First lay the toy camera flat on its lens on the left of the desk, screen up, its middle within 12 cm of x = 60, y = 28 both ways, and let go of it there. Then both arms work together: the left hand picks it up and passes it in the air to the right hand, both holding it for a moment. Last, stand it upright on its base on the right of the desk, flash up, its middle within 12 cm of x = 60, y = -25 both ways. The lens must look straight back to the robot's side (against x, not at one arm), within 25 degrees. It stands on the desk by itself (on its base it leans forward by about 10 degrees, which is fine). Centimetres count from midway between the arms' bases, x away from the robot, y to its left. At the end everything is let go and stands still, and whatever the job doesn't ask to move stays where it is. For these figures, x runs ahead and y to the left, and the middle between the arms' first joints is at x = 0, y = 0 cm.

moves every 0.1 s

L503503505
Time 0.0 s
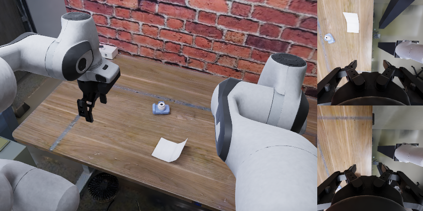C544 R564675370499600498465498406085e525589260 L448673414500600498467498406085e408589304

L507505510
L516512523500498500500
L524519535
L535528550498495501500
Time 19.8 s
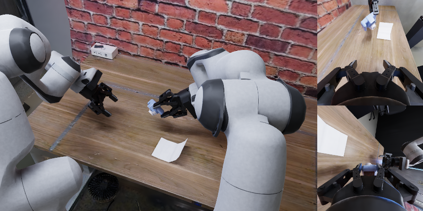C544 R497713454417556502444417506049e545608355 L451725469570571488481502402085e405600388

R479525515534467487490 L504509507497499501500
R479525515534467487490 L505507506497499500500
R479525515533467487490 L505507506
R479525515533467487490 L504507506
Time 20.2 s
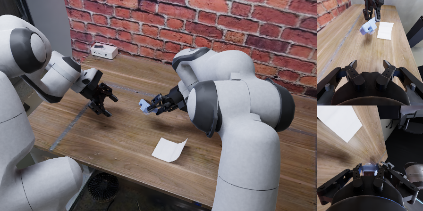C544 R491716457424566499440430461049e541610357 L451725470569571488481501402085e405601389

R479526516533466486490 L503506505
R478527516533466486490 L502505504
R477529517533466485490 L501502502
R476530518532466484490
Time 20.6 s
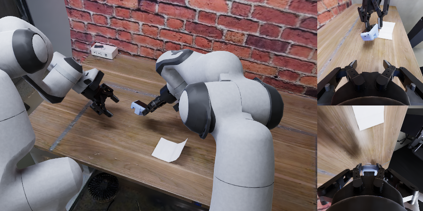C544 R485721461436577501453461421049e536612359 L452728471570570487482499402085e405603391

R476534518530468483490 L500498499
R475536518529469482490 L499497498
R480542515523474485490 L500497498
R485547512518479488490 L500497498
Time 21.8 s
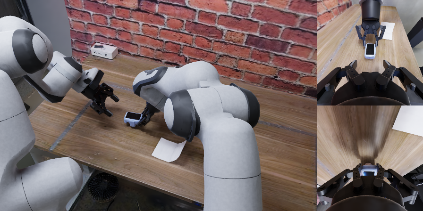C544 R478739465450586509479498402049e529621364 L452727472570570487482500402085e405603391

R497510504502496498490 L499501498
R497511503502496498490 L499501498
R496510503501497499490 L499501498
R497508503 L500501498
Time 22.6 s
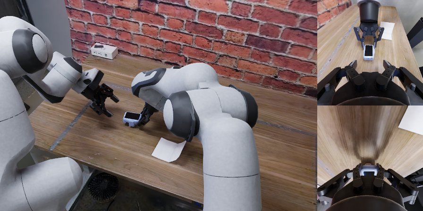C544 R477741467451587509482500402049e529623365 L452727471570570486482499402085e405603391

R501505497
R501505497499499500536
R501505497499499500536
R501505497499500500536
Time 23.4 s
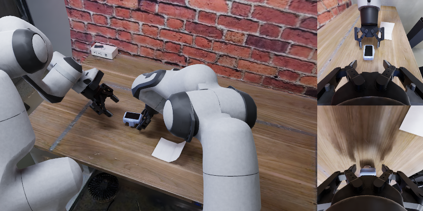C544 R477743466451587508483499402085e529625366 L452727471570570487482499402085e405602391

R501494500
R501496498
R501497497
R501497497
R501497497
R501497497
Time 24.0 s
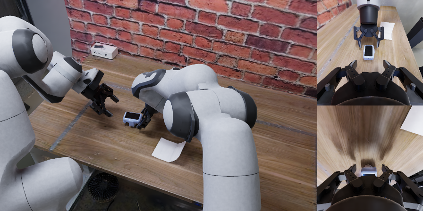C544 R477743467451587509482500402085e529624366 L452727471570570487482499402085e405602391

R505491496
R508485495
R518471493500498501500
R526458490500496502500
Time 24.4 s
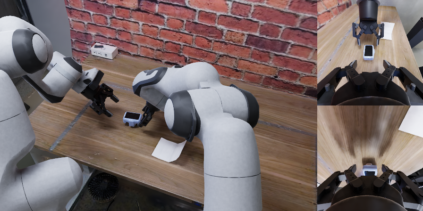C544 R478740468451587510482501402085e529622365 L452727471570570487482499402085e405602391

R540450481502490505500
R551445473504485508500
R557449466507481511500
R559455463510480513500
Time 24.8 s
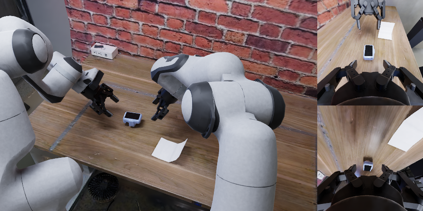C544 R494723463445583507498508400085e540611358 L452727471570570487482499402085e405602391

R555462462514480513500
R550467463518482513500
R546470464521484511500
R543470465523486510500
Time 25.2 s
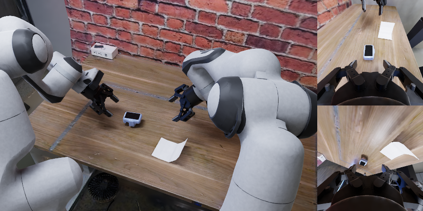C544 R512714455435575511516528405085e551603348 L452727471570570487482499402085e405602391

R544469465525489508500 L504505502
R545468466526491507500 L507511503
R546467466527494505500 L517522501500502500500
R548466466526497504500 L527533500
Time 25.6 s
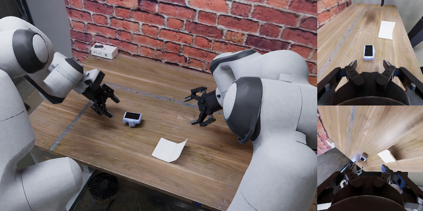C544 R528707446429567524523553419085e555595337 L453729471569571487482500402085e405603392

R544468469522499503500 L531536499
R539469472519500502500 L531536499
R528474479513501502500 L525528500
R519478485509501502500 L518521502
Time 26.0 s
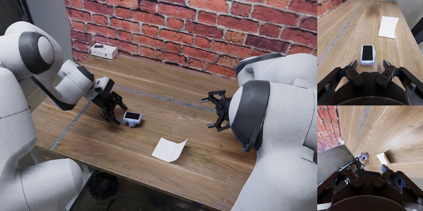C544 R540701439429562534524566429085e555590328 L460737469568572485480498402085e406607396

R508484492506501503500 L511512505
R501488498504501503500 L506507507
R498491501503501504500 L505504507
R498492502502501504500 L504503508
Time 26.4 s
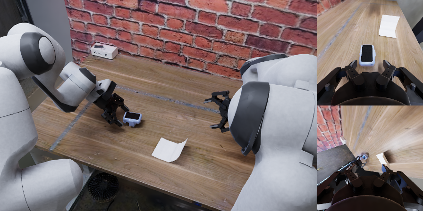C544 R543699436429561536525569432085e554588325 L462740468568572484480498402085e407608397

R498492502502501504500 L505503507
R498492503502501504500 L505503507
R499493502501501503500 L504504507
R500494502 L503504506
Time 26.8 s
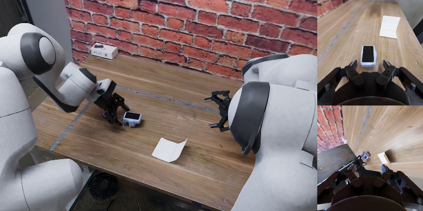C544 R542698437428559537522570432085e554588325 L463740469569571485480499402085e407609398

R500496501 L502504504
R500497502 L500503502
hold
L498500500
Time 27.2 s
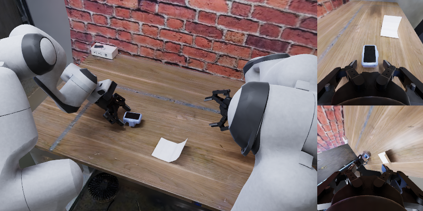C544 R542697437428558537522570432085e554588325 L464741470570570486480499402085e406610399

L498498499
L499498499
L499498499
L500498498
L499498499
L500498499
L499498499
L499498499
L499498499
L500498499
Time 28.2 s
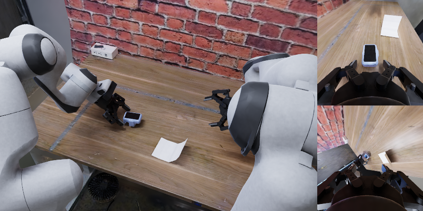C544 R542697437428558537522570432085e554588325 L463741470569571486480499402085e407610399

L500498498
L500498498
L500499498
L500499497
L500500497
L500500497
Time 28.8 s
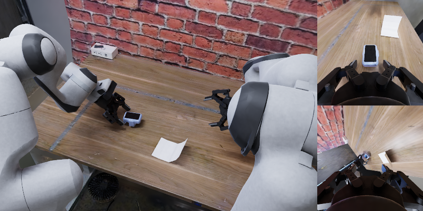C544 R542697437428558537522570432085e554588325 L463740471569571486480500402085e407610399

L500500497500500500460
L500500498500500500460
L500500499500500500460
L500499499500500500460
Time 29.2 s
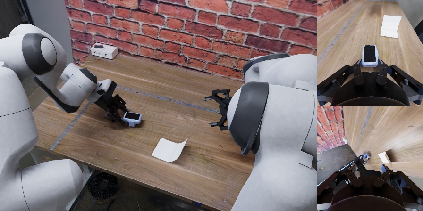C544 R542697437428558537522570432085e554588325 L463740470569571486480499402052e407610399

L500499500500500500460
L500500500500500500460
L500500501500500500460
L499500501500500500460
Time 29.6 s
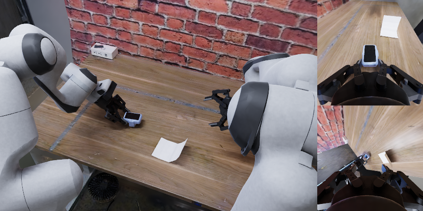C544 R542697437428558537522570432085e554588325 L463740470569571486480499402050e407609398

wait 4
L500493501
L500486501
L504474499498499500490
L508464496496497500490
L522461488490491500490
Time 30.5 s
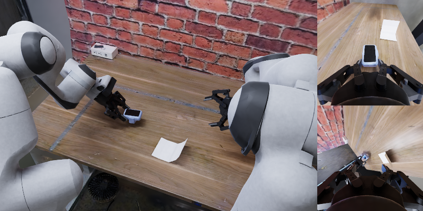C544 R542697437428558537522570432085e554588325 L464734470570570485481498402050e408606396

L536461480485486501490
L550466472479482501490
L557471467475479502490
L558476465472477502490
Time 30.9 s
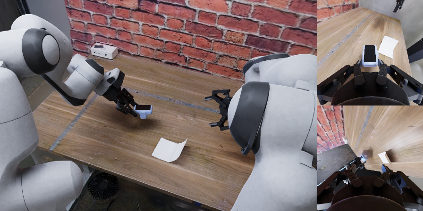C544 R542697437428558537522570432085e554588325 L478723464573566484499478402050e414600390

L556480466470476502490
R495504502 L554482468470476502490
R491508504 L553484470470476502490
R479517510 L553484471471477503490
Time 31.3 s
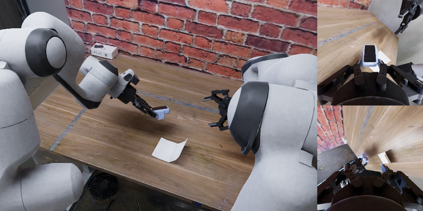C544 R541698437428559537523570432085e554589326 L496717455577561482520450416050e420596385

R469525516 L554484471472479503490
R460531521 L549485474477482503490
R456533526 L545487477482486503490
R462529524502501503500 L533491483488490503490
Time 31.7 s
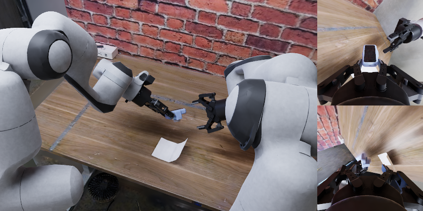C544 R530707442429561535524568431085e555592332 L511712447580557480532432434050e425594382

R470524522503502503500 L524494488492493503490
R481516518503502503500 L512497494496495503490
R488510514503502502500 L505499498498496502490
R493503510503502502500 L501501500498497502490
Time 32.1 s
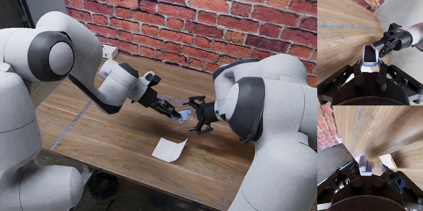C544 R524713445428561534524568431085e556596338 L516711444580557480535430438050e427593381

R496498508504502502500 L501501500499497502490
R498496506504502502500 L501501500499497502490
R499496504503502501500 L501501500499498502490
R499496504503502501500
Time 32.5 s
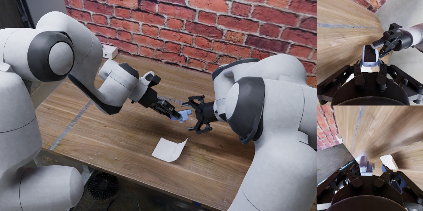C544 R523714446428560535524569431085e556596339 L516711445579558481537430439050e427593381

R499496503503502501500
R498497502
R499498500
hold
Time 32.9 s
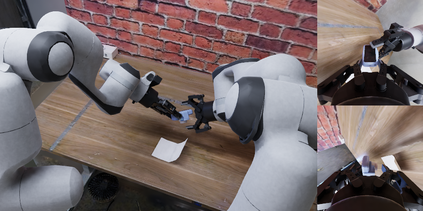C544 R523713448428559538522570433085e556596339 L516711444579558481538430439050e427593380

R501500498 L498500500
R501500498
R501500498
R501500497
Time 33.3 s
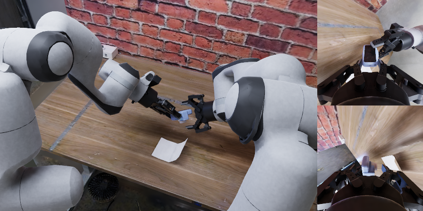C544 R523713448428559538522571433085e556596339 L516711445579558482538430440050e427593380

R501500497
R501500498
hold
hold
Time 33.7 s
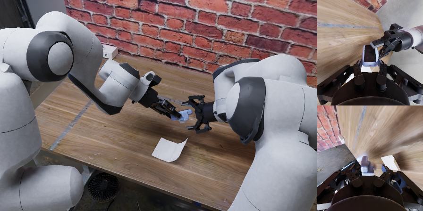C544 R523713447428558538522570433085e556596339 L516711444579558482538430440050e427593380

hold
hold
R500499500500500500460
R500499500500500500460
R500499500500500500460
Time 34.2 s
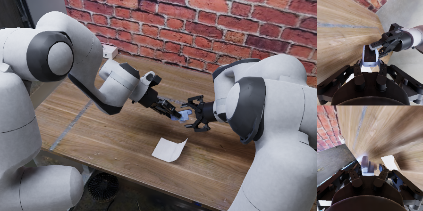C544 R523713447428558538522571433068e556596339 L516711444579558481538430439050e427593380

R500499500500500500460
R500499500500500500460
R500498500500500500460
R500498500500500500460
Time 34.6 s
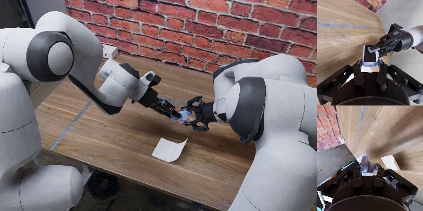C544 R523713447428558538522570432046e556596339 L516711445579559482538430439050e427593380

R500498500500500500460
hold
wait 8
L500501500500500500535
L500501500500500500535
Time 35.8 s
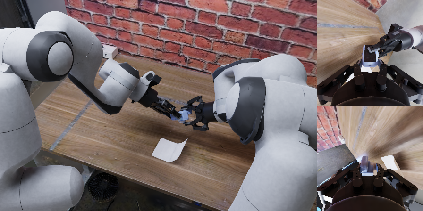C544 R523713447428559538522571433046e556596339 L516711444579558481537430439054e427593380

L500501500500500500535
L500502501500499500528
L499502503501499500515
R499503499 L499502503
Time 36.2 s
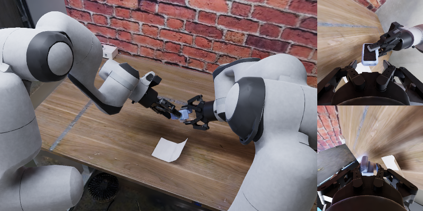C544 R523712447429559538522571433046e556596338 L516711444579558480537429439085e427593380

R499503499 L499501503
R499503499 L499501503
R499503499 L499501503
R499503499 L499501503
R500503499 L500501503
R500502500 L500501502
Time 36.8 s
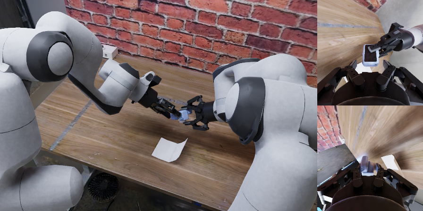C544 R523712447428559538522571433046e556596338 L516711444579558481537430439085e427593380

hold
R506501499 L496497502
R513501497 L491493503
R528503491496502500490 L480484505
R541505486493505499490 L469475506
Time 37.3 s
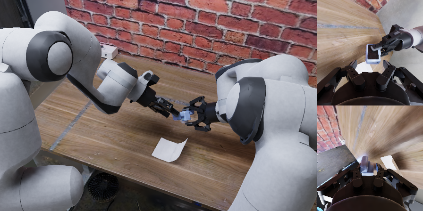C544 R526713446429559538520569431046e557596338 L513710446579558483538430439085e426592379

R555510481486510497490 L457464507
R562513476481514496490 L448457506
R563513474477518495490 L449459503
R561512474476521494490 L453463500498502503500
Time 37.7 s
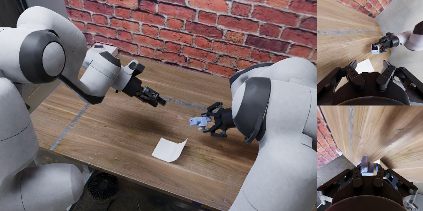C544 R544718441435567537509554417046e559596337 L500700451581556484536430438085e423589373

R558512475476524492490 L466472496497502503500
R557513477476525491490 L476480494497502503500
R556516477477526491490 L487489492497501503500
R557519477478527491490 L493495491496501503500
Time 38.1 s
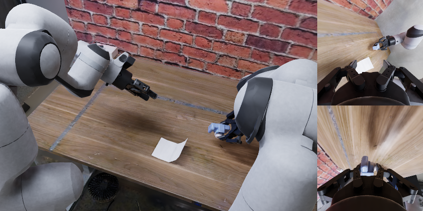C544 R560723436447577534489534407046e559595335 L493694452581557485537431438085e423587368

R554526479481524491490 L496498490496502503500
R551531480484521491490 L496498490496502503500
R536537487489514492490 L496498491497502503500
R523544494493509494490 L496497492497502503500
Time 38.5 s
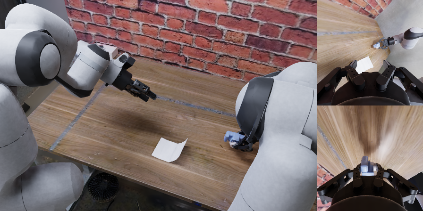C544 R576731429460586532467519408046e561596336 L493694451580557483537431438085e423586368

R511542499496504495490 L497497494497501502500
R505538503497501496490 L498497496
R503528507499500497490 L498498498
R503519511 L498499499
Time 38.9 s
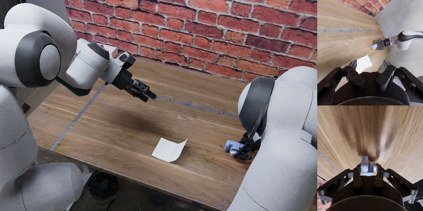C544 R577741426462588529465515408046e563600340 L492693450579558481537430440085e423586367

R504511512502500497490
R504506512502499497490
R504504511502499497490
R503505510502499498490
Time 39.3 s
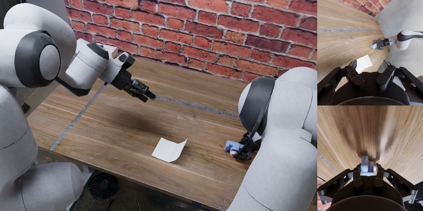C544 R577741426462588529464515408046e564601341 L492693450579558481538430440085e423586367

R503505510502499498490
R503505509502499498490
R502505509
R501504506
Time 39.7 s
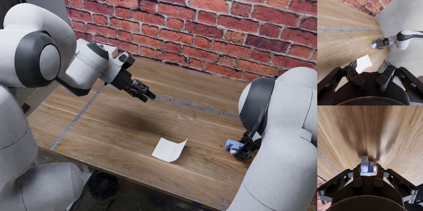C544 R578742428463588530465517408046e564601342 L492693450579558481538430440085e423586367

R501504503
R500504501
R500504499
R500504498
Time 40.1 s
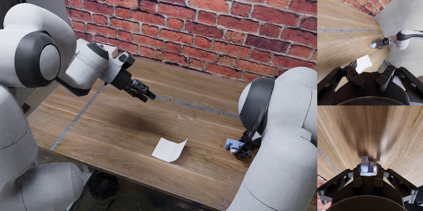C544 R578742429463588530466518408046e564602342 L492693450579558481538430440085e423586367

R500504498
R500504498499500500539
R500504498499500500539
R500504498499500500539
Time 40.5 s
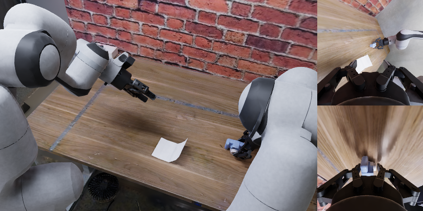C544 R578742429463588530466517408054e564602342 L492693450579558481538430440085e423586367

R500502499499500500531
R501499500500500500520
R501495501500500499508
R501494500
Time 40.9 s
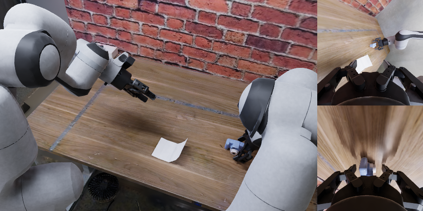C544 R578744429464588530465517408085e565603343 L492693450579558481538430440085e423586367

R500495499
R500495498
R500496497
R500496497
R500496497
R500496497
R502490494
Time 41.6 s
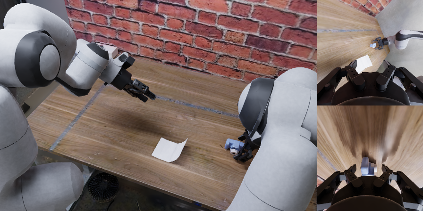C544 R578743430464588530465518408085e564602343 L492693450579558481538430440085e423586367

R504485492
R509471486
R512459481
R514451478
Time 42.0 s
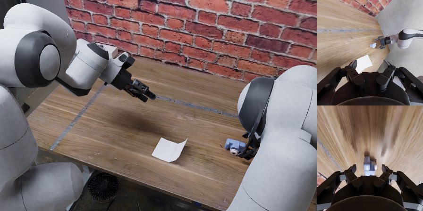C544 R582736428466589530466518408085e562599339 L492693450579558481538430440085e423586367

R514448477
R511457478
R507468481
R502484485
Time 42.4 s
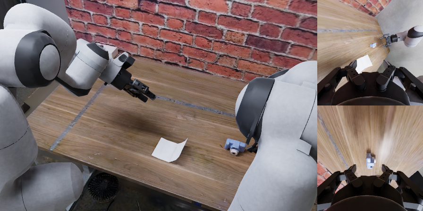C544 R586722425466589531465519408085e559592331 L492693450579558481538430440085e423586367

R499495488
R498502491498499502500
R498504493498499502500
R499503494
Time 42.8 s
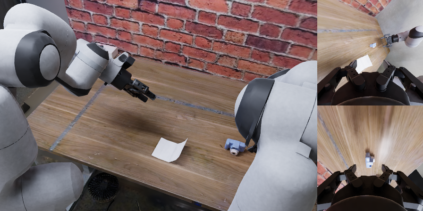C544 R586722423466589531466519408085e558591329 L492693450579558481538430440085e423586367

R499503495
R500502496
R500502498
hold
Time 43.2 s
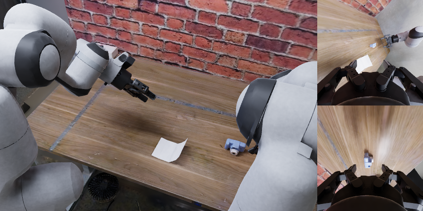C544 R586722422464589530466517408085e558591329 L492693450579558481538430439085e423586367

hold
R498501501
hold
hold
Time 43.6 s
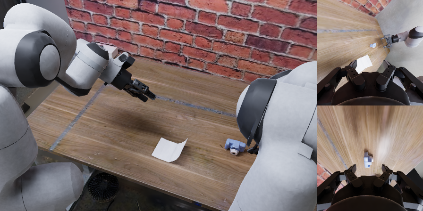C544 R586722422464588529466517408085e558591329 L492693450579558481538430439085e423586367

hold
hold
hold
hold
